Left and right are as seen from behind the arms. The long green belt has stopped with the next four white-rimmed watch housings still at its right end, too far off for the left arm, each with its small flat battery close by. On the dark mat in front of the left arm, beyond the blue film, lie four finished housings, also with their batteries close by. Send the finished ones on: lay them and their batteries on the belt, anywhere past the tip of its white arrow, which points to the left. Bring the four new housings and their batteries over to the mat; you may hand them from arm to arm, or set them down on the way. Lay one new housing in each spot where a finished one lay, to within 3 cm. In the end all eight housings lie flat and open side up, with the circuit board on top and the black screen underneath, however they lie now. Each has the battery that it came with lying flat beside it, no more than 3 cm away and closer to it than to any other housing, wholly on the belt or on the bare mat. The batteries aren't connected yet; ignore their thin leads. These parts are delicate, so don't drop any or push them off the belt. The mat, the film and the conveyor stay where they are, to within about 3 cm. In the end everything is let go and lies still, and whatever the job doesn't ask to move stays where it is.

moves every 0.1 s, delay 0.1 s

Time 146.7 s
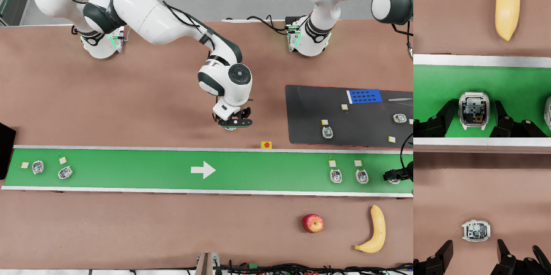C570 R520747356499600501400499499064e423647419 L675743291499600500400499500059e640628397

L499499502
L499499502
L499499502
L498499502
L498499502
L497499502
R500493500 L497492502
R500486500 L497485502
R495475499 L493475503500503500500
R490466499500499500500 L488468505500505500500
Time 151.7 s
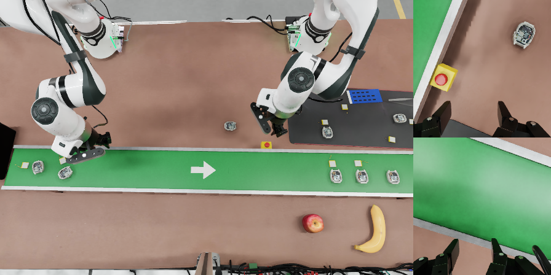C570 R387732323497600501405498469049e370604423 L556734344499600504461496592067e611601427

R458497494499494498500 L459515505497513499500
R459497493499494498500 L458519504498513500500
R459497491499494498500 L457523503498513500500
R459496489499494498500 L456526501498513500500
R460497488499494498500 L456527499498513500500
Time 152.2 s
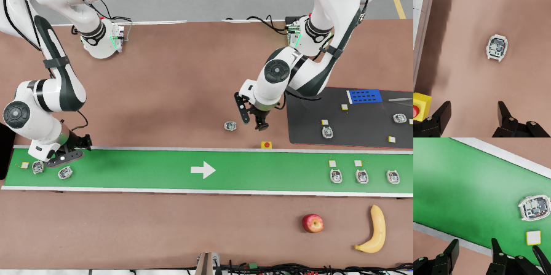C570 R370731320497600501407498465049e365604422 L543737352500600503475497597067e607602427

R462498488499494498500 L457528497498513500500
R466500489500495498500 L459527495499512501500
R472502489500495498500 L463525494499510501500
R478503490501495498500 L468522492499509501500
R487504492501496498500 L475517489498507500500
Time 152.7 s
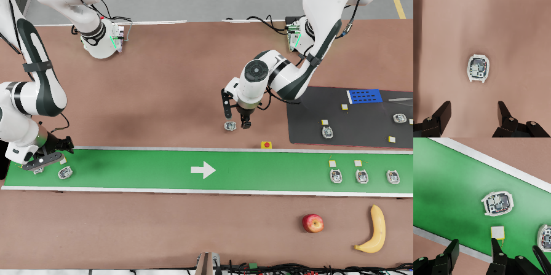C570 R354730317497600499408497461049e362605422 L531745357500600503489497599067e602607422

R490504493501496498500 L478515489498506500500
R492503494501496498500 L480513488498505500500
R492503495501497498500 L480512489498505501500
R491502495501497498500 L481512489498505501500
R491503495501497498500 L481513489498504501500
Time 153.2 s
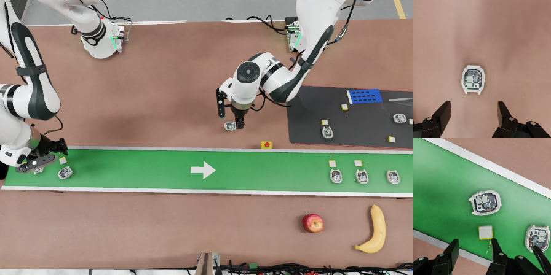C570 R350730315497600499409497460049e360606420 L527748359500600503494497600067e600609420

R492503495501497498500 L481513490498504500500
R492503495501497498500 L481513490498504500500
R495503496501497498500 L483512489498504500500
R498503497501497498500 L486510488498503501500
R500503497500497498500 L488509487
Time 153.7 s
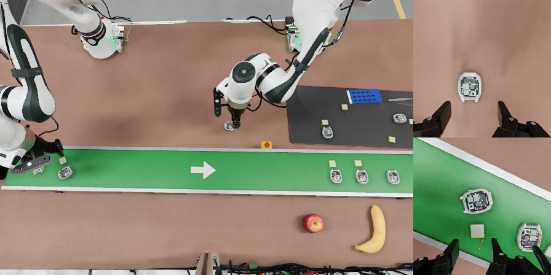C570 R346730314497600499409497459049e359606419 L524750360501600503498497600067e598610419

R502503498500497498500 L489508486
R502503498500497498500 L490507486
R501503498 L490507487
R501502498 L491507489
R501501498 L494507492
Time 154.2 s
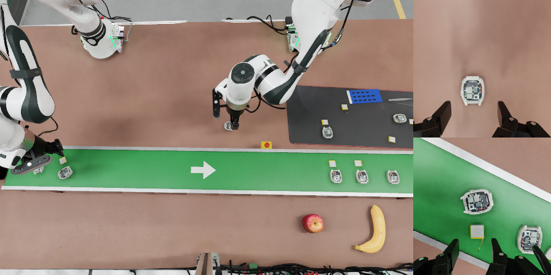C570 R346730314498600500410498457049e359607419 L522750358500600502499498600067e598611418

R502500499 L496504495
R502500499 L499501498
L501498499
L502497500
L503497501
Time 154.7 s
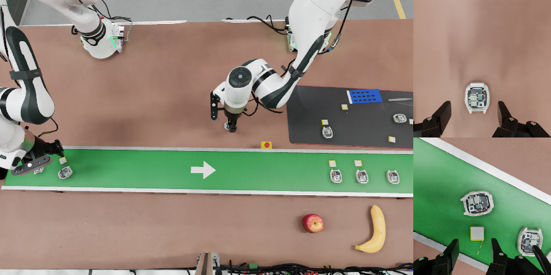C570 R346731313499600499410499456049e359607418 L520752356499600501500499600067e596614415

L503497501
L503497501
L503497501
L503497501
L502497502
L502497502
L502497502
L503498502
L503499503
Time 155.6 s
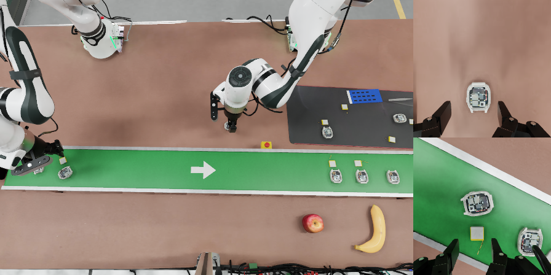C570 R346731313499600499410499457049e359607418 L520752356499600501500499600067e596613416

L503500503
L503501503
L502501502
hold
hold
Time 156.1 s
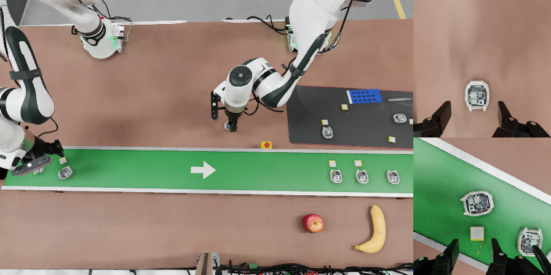C570 R346731313499600499410499457049e359607418 L521752356500600501500499600067e596613416

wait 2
R500507500 L500507500
R500514500 L501514501
R500519500500501500500 L500519501
R500522499 L498522500
R500520497 L495523498
R500517497 L493523497
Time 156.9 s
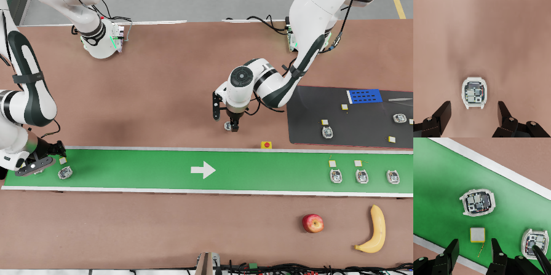C570 R346735314499600501410500457049e359608417 L523754357501600501500499600067e596613416

R500514497 L493522497
R500512497 L492522496
R500510497 L492520496
R500509497 L492519496
R500509498 L492518496
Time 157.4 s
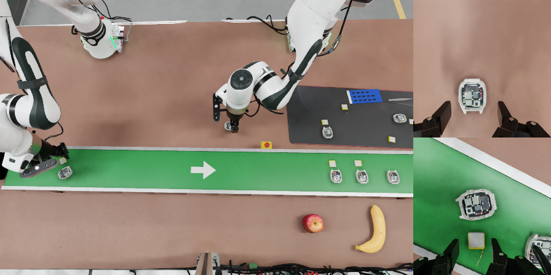C570 R346740314499600501410500457049e358610414 L523758358501600501500499600067e595615414

R500507498 L491516495
R500505498 L491514495
R500503498 L491512495
R501502498 L491511495
L491511495
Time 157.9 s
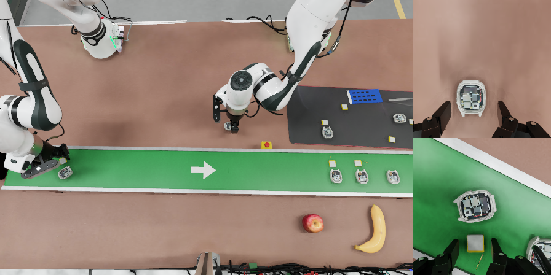C570 R346741313499600501410499457049e358611413 L523760358501600501500499600067e595616414

L492510495
L493508495
L495504496
L497501497
L499498499
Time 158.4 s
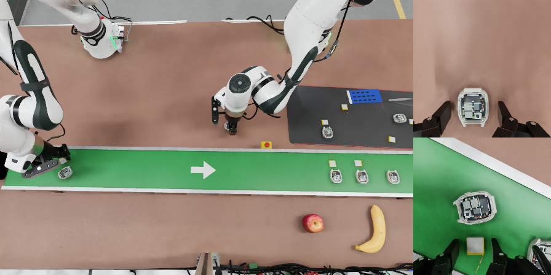C570 R346742313499600500410499457049e358611413 L521763357500600501500499600067e594618412

L501497500
L501497501
L502498501
L502498502
L502498502
L502498502
L502498502
L502498501
R500498500500501500460 L502498501500499499460
R500498501500501500460 L503498501500499499460
